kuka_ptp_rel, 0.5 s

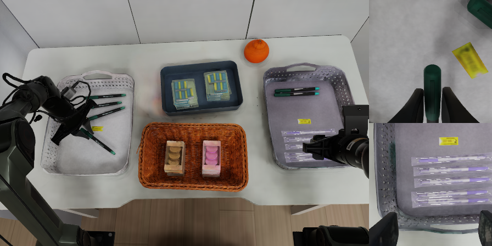R joints -2 52 -35 0 48 0, 218 -313 203, 46 -3 -89, -5 -100 0, 64. L joints 15 118 -74 -10 60 -32, 335 345 45, -16 -21 -97, 78 -62 0, 14. Camera -2 1 864, 40 4 -92, -3 -100 -6

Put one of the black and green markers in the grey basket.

R: GRIP(64.8)
L: PTP_REL {A1 0.00, A2 0.08, A3 -0.15, A4 -0.02, A5 0.07, A6 -0.01}
L: GRIP(3.8)
